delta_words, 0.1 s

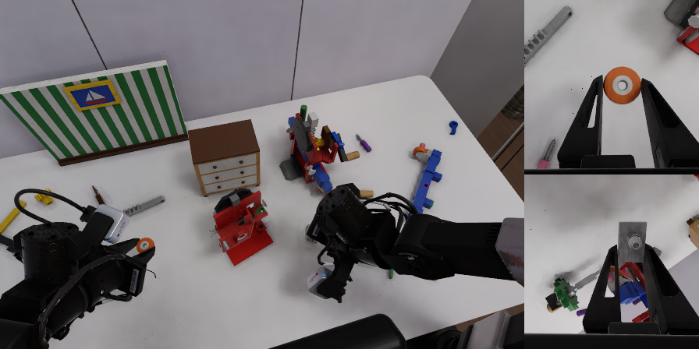R 105 612 251, -33 82 47, -83 -49 27, 18. L -202 554 196, 29 70 66, 93 -3 -37, 29. Camera 663, 0 85 52, 100 0 0

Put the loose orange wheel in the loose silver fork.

R left 2 up 7 near 2 tipnear 2 cw 4 tipleft 5 close 18 L right 30 up 16 near 4 tipaway 2 cw 6 tipright 1 close 29
